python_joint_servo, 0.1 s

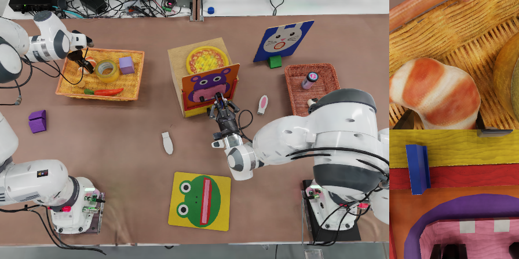R joints 81 34 -8 -137 -119 88 -5, 377 -78 165, 95 25 16, -26 97 0, 19. L joints 10 37 -5 -108 2 148 39, 632 585 24, 4 -4 -100, -57 -82 1, 60. Camera -98 23 1034, 35 0 -94, -1 -100 -1
right.servo_j([1.418, 0.590, -0.135, -2.393, -2.072, 1.534, -0.083])
right.gripper.move(0.019)
left.servo_j([0.172, 0.638, -0.095, -1.886, 0.034, 2.574, 0.684])
left.gripper.move(0.060)

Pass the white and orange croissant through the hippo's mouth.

right.gripper.move(0.000)
left.servo_j([0.172, 0.632, -0.096, -1.891, 0.033, 2.573, 0.684])
left.gripper.move(0.020)
